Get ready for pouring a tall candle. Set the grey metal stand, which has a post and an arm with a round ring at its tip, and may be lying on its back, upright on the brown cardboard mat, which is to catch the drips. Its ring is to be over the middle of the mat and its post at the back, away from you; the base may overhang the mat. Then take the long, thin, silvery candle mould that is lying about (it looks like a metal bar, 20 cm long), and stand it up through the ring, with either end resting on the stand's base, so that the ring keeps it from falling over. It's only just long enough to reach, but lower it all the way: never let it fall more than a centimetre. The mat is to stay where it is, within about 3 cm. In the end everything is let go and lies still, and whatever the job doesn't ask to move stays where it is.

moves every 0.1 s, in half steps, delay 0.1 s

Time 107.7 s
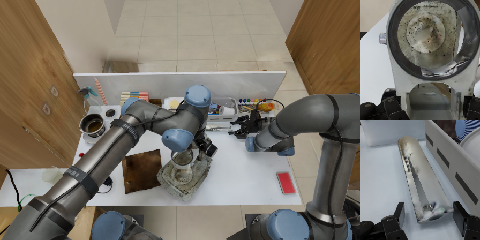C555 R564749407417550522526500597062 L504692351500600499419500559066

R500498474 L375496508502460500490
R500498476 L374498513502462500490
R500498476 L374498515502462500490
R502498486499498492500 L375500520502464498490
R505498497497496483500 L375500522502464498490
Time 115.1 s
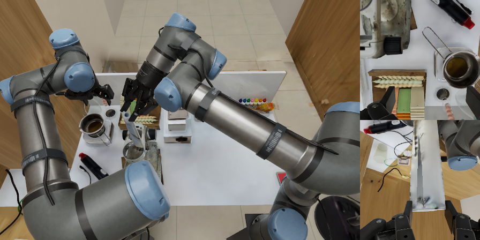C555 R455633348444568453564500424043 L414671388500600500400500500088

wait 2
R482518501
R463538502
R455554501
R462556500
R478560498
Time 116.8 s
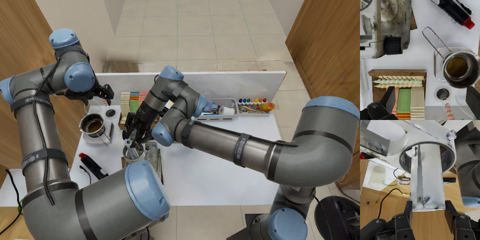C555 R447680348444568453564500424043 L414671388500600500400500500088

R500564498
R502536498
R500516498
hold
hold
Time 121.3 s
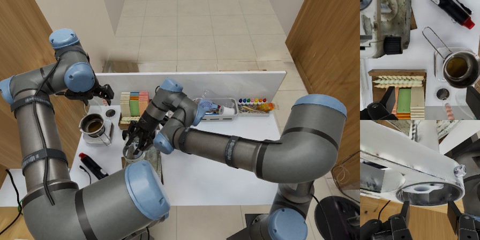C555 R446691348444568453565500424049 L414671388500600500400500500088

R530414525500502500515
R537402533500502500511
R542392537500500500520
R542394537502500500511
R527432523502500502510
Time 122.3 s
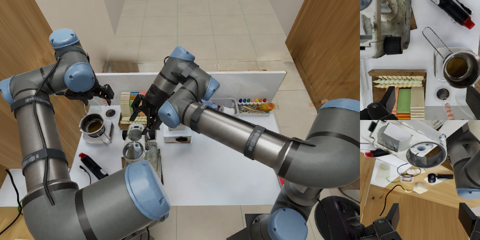C555 R456665356444568453564501423074 L414671388500600500400500500088

hold
hold
hold
hold
hold
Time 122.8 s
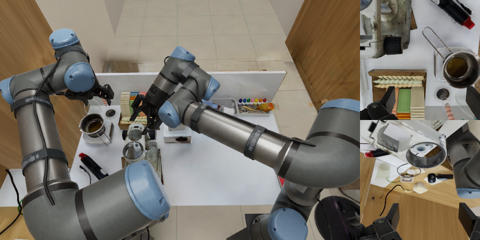C555 R456665356444568453564500423074 L414671388500600500400500500088

hold
hold
hold
hold
hold
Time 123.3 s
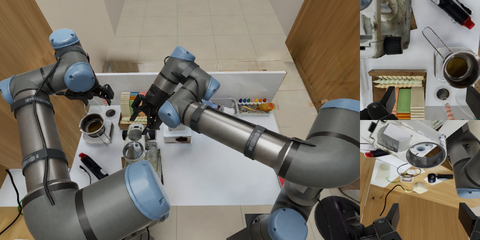C555 R456665356444568453564500423074 L414671388500600500400500500088

done
